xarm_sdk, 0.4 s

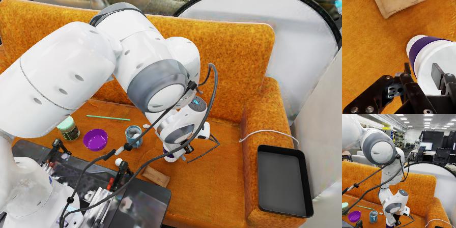R 428 -239 145, 3 17 -98, 54 82 16, 36. Camera -74 -383 1065, 57 20 -79, 33 -94 0
arm.set_servo_cartesian([428.3, -239.2, 144.7, 170.8, -3.9, 147.2])
arm.set_gripper_position(345)

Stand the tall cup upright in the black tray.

arm.set_servo_cartesian([428.5, -242.1, 136.9, 171.9, -2.5, 147.4])
arm.set_gripper_position(1)
